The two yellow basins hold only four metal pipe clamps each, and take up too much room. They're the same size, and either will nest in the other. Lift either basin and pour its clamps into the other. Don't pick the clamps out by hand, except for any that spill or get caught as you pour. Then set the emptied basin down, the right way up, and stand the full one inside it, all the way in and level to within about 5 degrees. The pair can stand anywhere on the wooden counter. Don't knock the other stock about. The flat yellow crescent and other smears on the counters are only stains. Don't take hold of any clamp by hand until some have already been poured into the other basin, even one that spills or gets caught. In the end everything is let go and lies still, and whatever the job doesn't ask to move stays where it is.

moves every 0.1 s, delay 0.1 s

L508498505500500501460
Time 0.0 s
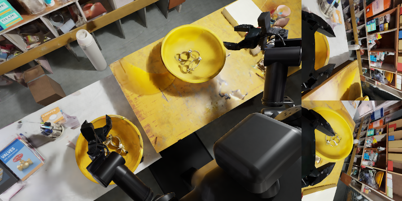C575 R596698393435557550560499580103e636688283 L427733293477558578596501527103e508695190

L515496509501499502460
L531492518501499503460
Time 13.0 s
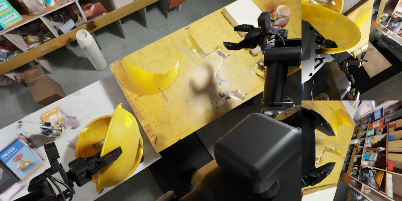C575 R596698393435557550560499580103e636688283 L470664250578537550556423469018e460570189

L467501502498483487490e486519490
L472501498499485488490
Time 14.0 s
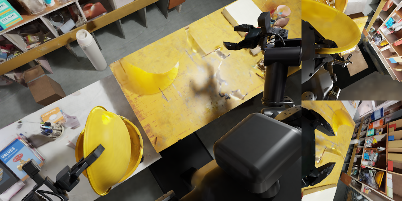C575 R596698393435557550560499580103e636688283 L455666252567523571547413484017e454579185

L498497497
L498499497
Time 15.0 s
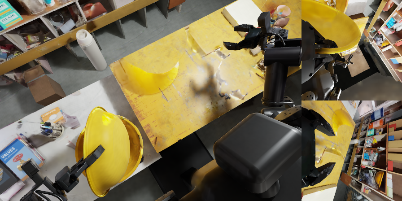C575 R596698393435557550560499580103e636688283 L455665252568527569550415484017e455577186

L517499513501513516490
L520501514502516519490
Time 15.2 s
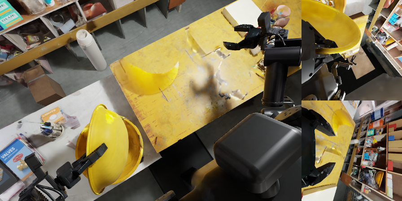C575 R596698393435557550560499580103e636688283 L458666253570533563556420480017e457575187

L522503517504517521490
L523506518505517520490e508491501
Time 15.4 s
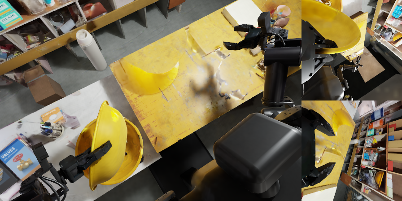C575 R596698393435557550560499580103e636688283 L462667256571543555564429472017e459572189

L524510518506518519490e504496501
L524511520507518519490
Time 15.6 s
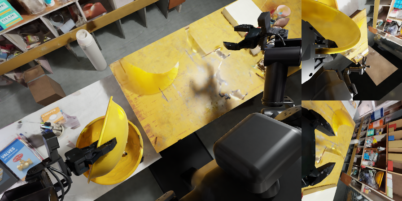C575 R596698393435557550560499580103e636688283 L468670260571554546570442459017e461570190

L525515521509518518490
L526519520509519518490
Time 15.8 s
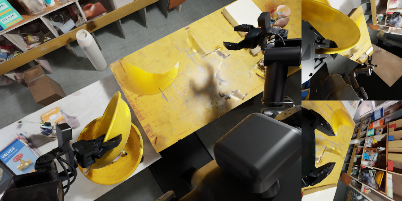C575 R596698393435557550560499580103e636688283 L471672263569559541572451450017e461569191

L528522520510519516490
L529524520511519515490e488512509
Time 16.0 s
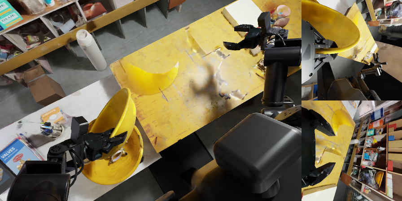C575 R596698393435557550560499580103e636688283 L476677266566566536570464438017e460570194

L529528519512518514490e484518509
L529528522514518513490
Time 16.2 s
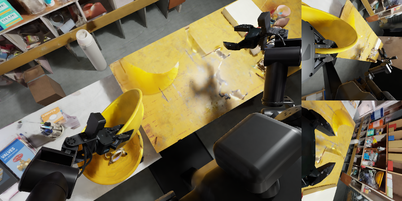C575 R596698393435557550560499580103e636688283 L481682269563571532564477427017e457572196

L532529521515519512490
L534532519516519511490
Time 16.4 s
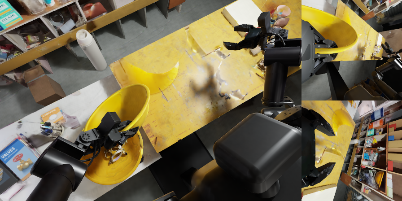C575 R596698393435557550560499580103e636688283 L486689274559575531555491417017e454576199

L535534519516518509490
L537535518516518508490
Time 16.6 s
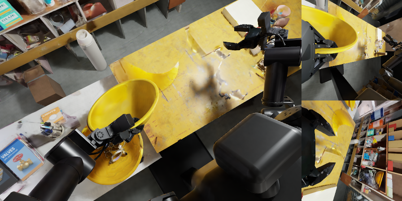C575 R596698393435557550560499580103e636688283 L493697278556577532541508409017e451582206

L537537517518518507490e483538527
L537538516518518506490e485542528
